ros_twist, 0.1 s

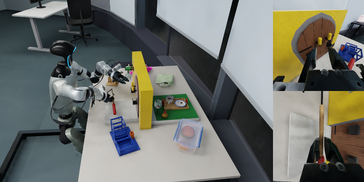R 288 -36 107, 52 53 -67, 77 6 64, 11. L 384 -8 224, 78 -58 -23, -60 -80 0, 29. Camera 367 -1108 909, 6 82 -57, 100 -8 0

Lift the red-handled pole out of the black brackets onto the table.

right_twist: {linear: {x: -0.109, y: 0.051, z: -0.039}, angular: {x: -0.11, y: 0.65, z: -0.12}}
right_gripper: {position: 0.000}
left_twist: {linear: {x: -0.001, y: 0.004, z: 0.001}, angular: {x: 0.00, y: 0.00, z: 0.00}}
left_gripper: {position: 0.028}
